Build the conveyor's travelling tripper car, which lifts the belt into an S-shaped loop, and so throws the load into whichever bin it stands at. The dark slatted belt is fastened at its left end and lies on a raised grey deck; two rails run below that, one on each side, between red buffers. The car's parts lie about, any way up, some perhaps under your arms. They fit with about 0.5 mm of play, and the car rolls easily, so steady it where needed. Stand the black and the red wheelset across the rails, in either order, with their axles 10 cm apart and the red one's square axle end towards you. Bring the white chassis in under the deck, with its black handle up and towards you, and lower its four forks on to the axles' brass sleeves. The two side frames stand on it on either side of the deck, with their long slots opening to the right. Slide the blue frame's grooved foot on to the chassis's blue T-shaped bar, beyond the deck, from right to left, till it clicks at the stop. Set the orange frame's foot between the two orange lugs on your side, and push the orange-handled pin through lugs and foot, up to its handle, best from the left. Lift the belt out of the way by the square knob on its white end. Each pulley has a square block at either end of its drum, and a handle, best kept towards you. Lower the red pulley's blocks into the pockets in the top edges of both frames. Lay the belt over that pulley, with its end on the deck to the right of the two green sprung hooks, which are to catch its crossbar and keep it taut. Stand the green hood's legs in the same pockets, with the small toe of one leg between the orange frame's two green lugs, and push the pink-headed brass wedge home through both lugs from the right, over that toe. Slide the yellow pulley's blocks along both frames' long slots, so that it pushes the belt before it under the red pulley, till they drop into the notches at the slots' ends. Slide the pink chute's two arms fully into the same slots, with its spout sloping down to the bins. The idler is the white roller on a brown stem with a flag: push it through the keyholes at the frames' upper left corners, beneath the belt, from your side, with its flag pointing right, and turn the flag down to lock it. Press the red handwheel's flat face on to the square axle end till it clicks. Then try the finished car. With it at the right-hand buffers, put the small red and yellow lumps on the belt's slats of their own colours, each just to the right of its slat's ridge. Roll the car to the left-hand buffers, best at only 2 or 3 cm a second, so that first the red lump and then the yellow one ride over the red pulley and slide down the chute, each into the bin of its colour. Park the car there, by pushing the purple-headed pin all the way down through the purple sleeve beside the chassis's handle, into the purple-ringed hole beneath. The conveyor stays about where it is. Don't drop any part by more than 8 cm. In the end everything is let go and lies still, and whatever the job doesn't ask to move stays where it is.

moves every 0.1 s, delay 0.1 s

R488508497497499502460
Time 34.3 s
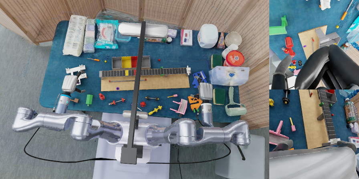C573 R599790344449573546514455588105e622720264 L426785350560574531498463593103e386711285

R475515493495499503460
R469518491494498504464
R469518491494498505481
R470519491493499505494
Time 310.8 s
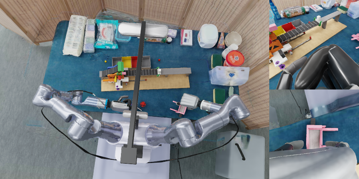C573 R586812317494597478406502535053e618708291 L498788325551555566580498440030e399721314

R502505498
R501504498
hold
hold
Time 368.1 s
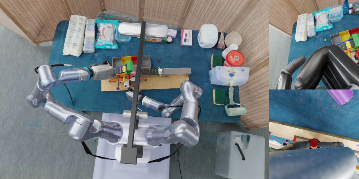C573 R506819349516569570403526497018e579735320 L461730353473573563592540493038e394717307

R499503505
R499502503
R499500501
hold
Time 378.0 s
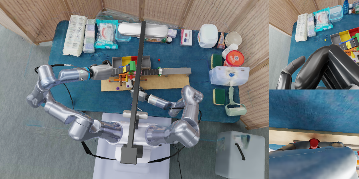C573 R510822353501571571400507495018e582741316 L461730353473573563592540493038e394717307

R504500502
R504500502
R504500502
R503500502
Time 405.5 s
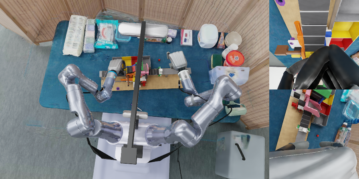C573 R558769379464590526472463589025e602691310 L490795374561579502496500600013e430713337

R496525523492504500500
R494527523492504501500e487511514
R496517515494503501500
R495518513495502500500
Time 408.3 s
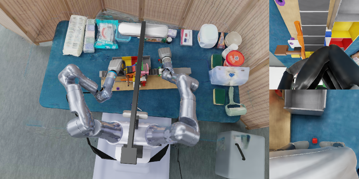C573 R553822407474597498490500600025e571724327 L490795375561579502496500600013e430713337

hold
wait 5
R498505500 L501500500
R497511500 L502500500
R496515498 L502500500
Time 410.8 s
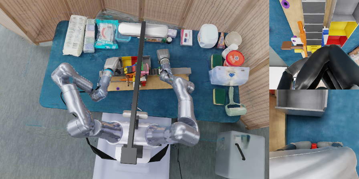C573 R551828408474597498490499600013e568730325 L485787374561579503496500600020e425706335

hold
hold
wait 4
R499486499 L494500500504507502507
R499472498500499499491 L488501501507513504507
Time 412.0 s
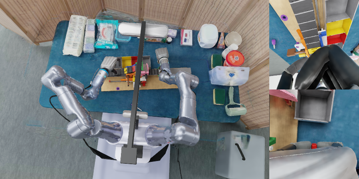C573 R547814402481598499485498599013e569715328 L479787375556583499518488598024e415703330

R492461493507496493491 L487503501505510504500
R492462492507496493491 L486504501506510505500
R495473498505498496491 L490503501504506503500
R495475497505498495491 L490503501503506504500
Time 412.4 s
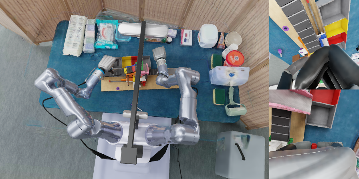C573 R544803398489599504479494598013e567705329 L476787375553585498531483594024e411702327

R491470492506497493491 L492501500505509504500
R486464491507496493491 L489502500506509505500
R492474496505498496491 L491503500504505504500
R490476495505499496491 L493502500504505504500
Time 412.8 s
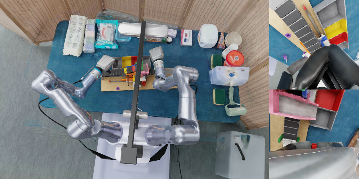C573 R540793394497600509473491596013e562698329 L473787375549587498542478588024e408701325

R486473490506498494491 L494502498506508504500
R480467487507496493491 L492503498506509505500
R489477494505498496491 L493502499504505504500
R486479494504498496491 L496501498505505504500
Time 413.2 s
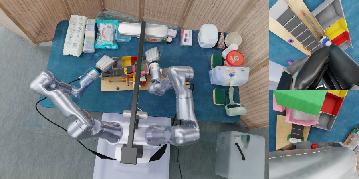C573 R534785388506599514468488594013e556693327 L472788374544590500552475582025e407702324

R482476489504497493491 L497501496506507505500
R473472486505495492491 L496502496507508506500
R484480493504498495491 L496502498505505504500
R481484494501498494491 L497501497505505505500
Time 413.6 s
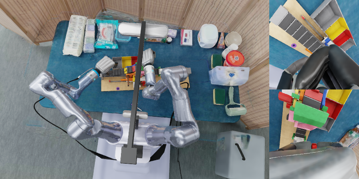C573 R527777383515597519462488592013e548688325 L471788372539592503561472574025e407702323

R475483492500497491491 L499501495507507506500
R465480491500496491491 L500501494508507506500
R465486493497497490491 L500501493509508507500
R462492494494497489491 L502502490509509508500
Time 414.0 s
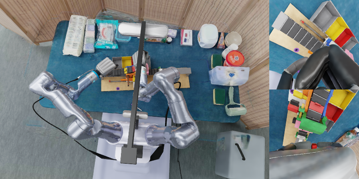C573 R516771379532593517456499590013e537684320 L471788370530595510572470563025e406703323

R470494496495498493491 L502501492507506506500
R475507495492499496491 L503501491508506506500
R479520494487501495491e492511501 L504501489510508508500
R482516495490501498491e495510502 L504501490506505506500
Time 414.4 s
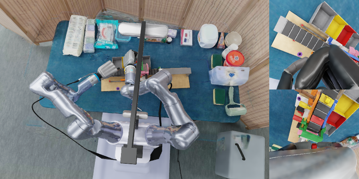C573 R507773376542590508454514588013e531683317 L472789367522596519580471553025e406703323

R491516498495501502491 L505501490507505506500
R499521501498501500491 L506501487511508509500
R501522501 L509502483512509510500
R502517503 L509502484512508510500
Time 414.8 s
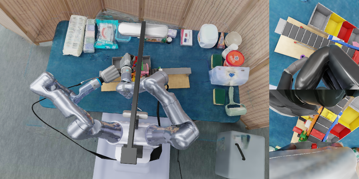C573 R504783374543590500455522586013e529688318 L474789363513594532588475540025e406705323

R503511504 L510502483512507509500
R502508504 L509502483512507509500
R501503504 L510502482511508509500
R501499504 L510501483512508510500
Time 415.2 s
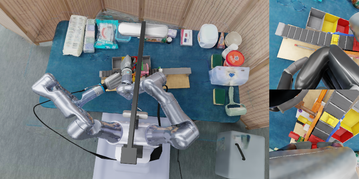C573 R505788374544590500455522586013e528693319 L477789357503587549595482525025e406710324

R500497504 L509502484511507509500
R500497504 L508503485508506507500
R500497504 L506502488506505506500
R500497502 L504502493503503503500
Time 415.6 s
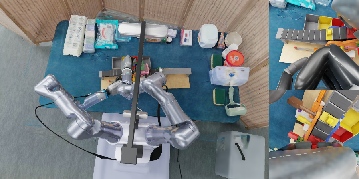C573 R505788375544590500455522586013e528693319 L481789352498578562599492513025e407714324

R500498502 L503502494502502503500e497505497
R500498501 L502501494504503504500e497506496
L504500493505503503500
L504501493505503504500
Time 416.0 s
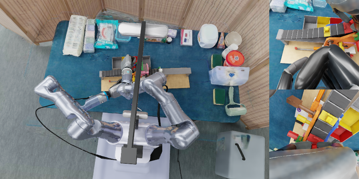C573 R505788375543590500455521587013e528693319 L482790349497574567600496509025e406716323

L504502492504503504500
L503502494502502502500
L501502497
hold
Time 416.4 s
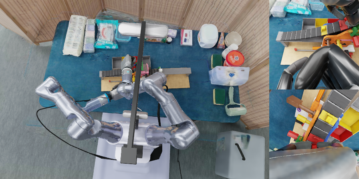C573 R505788375543590500455521587013e528693320 L483790347496571571600499506025e406718323

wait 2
R500501500498501503491
R500501500497501505491
R500501501497501505491
R499501500497501505491
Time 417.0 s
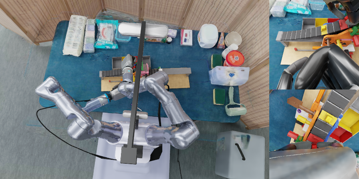C573 R505788375539592498455521587013e530692320 L483790347496571571600500506025e406718323

R500501500498501503491
hold
R499501499500500500514
R500501499500500500511
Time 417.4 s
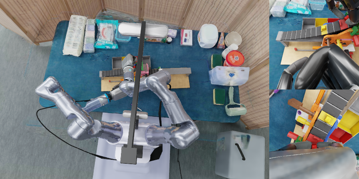C573 R505788376536593496456521587013e532691321 L483790347496571571600500505025e406718323

R500501499500500500507
hold
hold
hold
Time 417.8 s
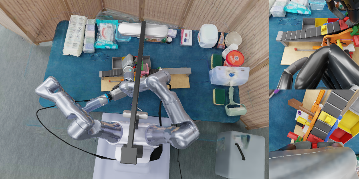C573 R505788375536593495456521587014e532691321 L483790347496571571600500505025e406718323

R499498500500500500508
R499497500500500500508
R496490501500500500506
R493484501
R491480502
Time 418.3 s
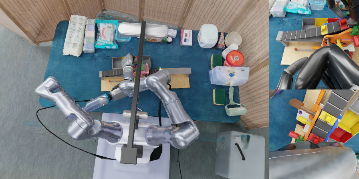C573 R504786375537593495456522587019e532690321 L483790347496571571600500506025e406718323

R491481501
R495488501
R497496500
hold
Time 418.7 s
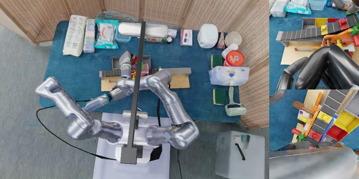C573 R502780376536593495456521587019e533686319 L483790347496571571600500506025e407718323

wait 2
R512492500501497506500 L515500502
R525484500502496512500 L529500504
R531484503503497509500 L532498502
R529485502503496510500 L532499503
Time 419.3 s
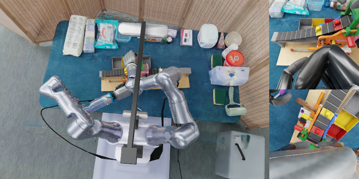C573 R507776376525597498451515586019e543681321 L490790348495570571600500506025e410721325

R530483500502495513500 L535500504
R529485501502496509500 L532499502
R527486500502496510500 L528507502
R528484499502495513500 L528517504
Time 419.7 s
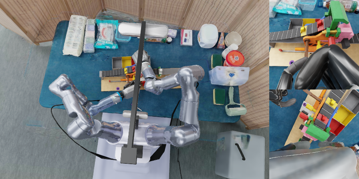C573 R518770376509600502444503583019e564676320 L502791350496571571600500506025e418727329

R527486501502497510500 L524516503
R524487500502497510500 L519519502
R523486499502496512500 L516524502
R526487501503497510500 L514524501
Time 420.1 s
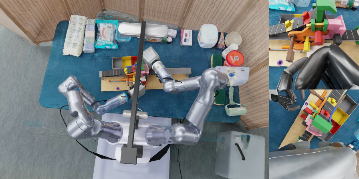C573 R529763376489599505440489580019e587677313 L511801351496571571600500506025e426735330

R515493500502498505500 L509513501
R512495499501498504500 L504504501
R511493499501498506500
R515494501501499504500
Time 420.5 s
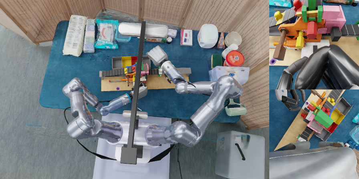C573 R535760375480598507439482578019e599679305 L513804351496571571600500506025e428739329

R511495500501498503500
R509496500501499503500
R508497500501499503500
R507496500501499503500
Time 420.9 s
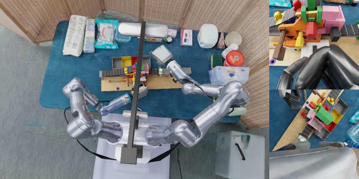C573 R538759375476597508439479576019e605681300 L513804351496571571600500506025e428739329

R508497500501500502500
R508497500501500502500
R505498500
R503499501
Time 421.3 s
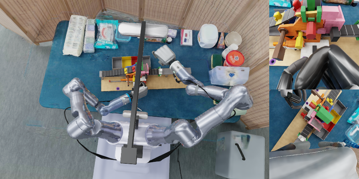C573 R540757375472596509439476576019e608682297 L513804351496571571600500506025e428739329

hold
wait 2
L500506506
L499511511
L498508510
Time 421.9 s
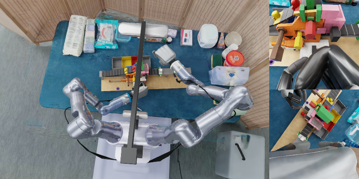C573 R541757375472596509439476576019e608683297 L513806353497571570600499506025e429739329

L499507508
L500507508
L499507507
L500505506
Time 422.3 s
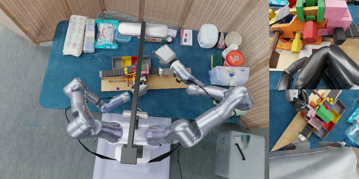C573 R541757375472596509439476576019e608683297 L513809356496571570600500506025e429740329

L500505505
L499505505
L499505505
L499504504
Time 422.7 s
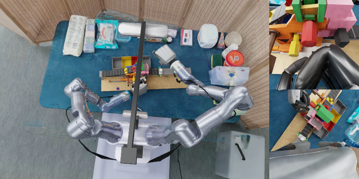C573 R541757375472596509439476576019e608683297 L513811358496571571600499506025e430740329

L499503503501500501492
L500503502501500501492
hold
hold
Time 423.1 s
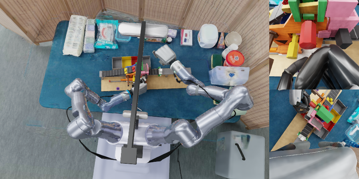C573 R541757375472596509439476576019e608683297 L513812359496570571600500506022e430741329

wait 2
L497500500
L495500499
L494500499
L493500500
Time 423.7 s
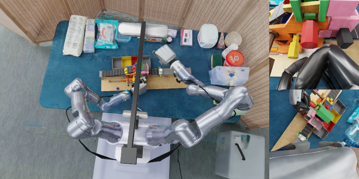C573 R541757375472596509439476576019e608683297 L512812359496570571600500505022e430740329

L493500500
L492500500
L493500500
L493500500
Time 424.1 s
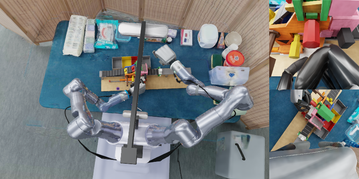C573 R541757375472596509439476576019e608683297 L510812359496570571600500505022e428740329

L493500500
L492500500
L492500500
L493500500
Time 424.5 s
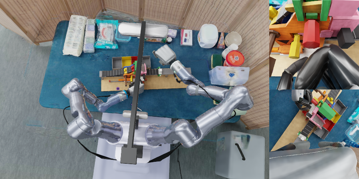C573 R541757375472596509439476576019e608683297 L508812359496570571600500505022e427739329

L493500500
L493500500
L493500500
L493500500
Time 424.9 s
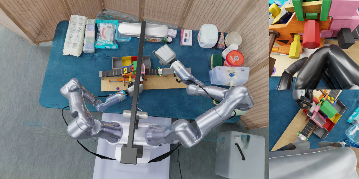C573 R541757375472596509439476576019e608683297 L505812359496570571600500505022e426739328

L492500500
L492500500
L493500500
L493500499
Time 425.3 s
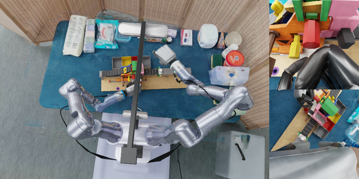C573 R541757375472596509439476576019e608683297 L503812359496570571600500505022e424738328

L493500499
L493500500
L493500500
L492500500
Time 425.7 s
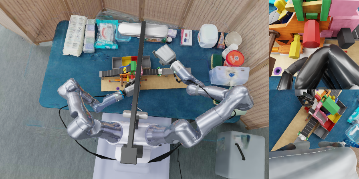C573 R541757375472596509439476576019e608683297 L501812359496570571600500505022e423737328

L492500500
L493500500
L493500499
L493500499
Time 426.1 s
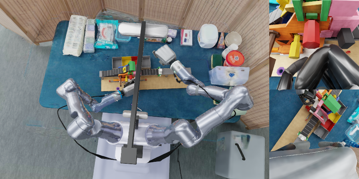C573 R541757375472596509439476576019e608683297 L499812358496570571600500505022e422737327

L493500500
L493500500
L492500500
L492500500
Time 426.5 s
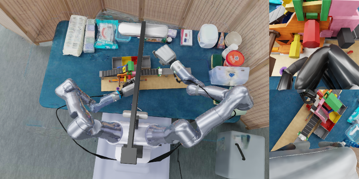C573 R541757375472596509439476576019e608683297 L497812358496570571600500505022e421736327

L492500500
L493500500
L493501500
L493501500
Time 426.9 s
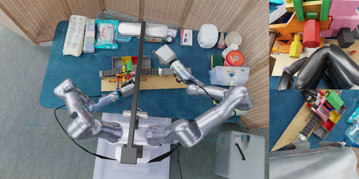C573 R541757375472596509439476576019e608683297 L495812358496570571600500505022e419736327

L492500500
L492500500
L492500500
L493500500
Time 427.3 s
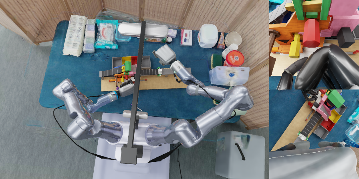C573 R541757375472596509439476576019e608683297 L493812358496570571600500505022e418735326

L492500500
L492500500
L492500500
L493500500
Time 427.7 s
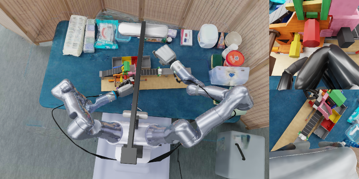C573 R541757375472596509439476576019e608683297 L490812358496570571600500505022e417734326

L493500500
L492500500
L492500501
L492500501
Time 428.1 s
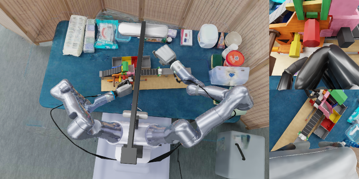C573 R541757375472596509439476576019e608683297 L489812358496570571600500505022e416734325

L492500500
L492500500
L493500500
L493500500
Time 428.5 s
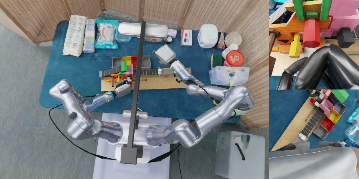C573 R541757375472596509439476576020e608683297 L486812358496570571600500505022e415733325

L492500500
L492500500
L492500500
L492500500
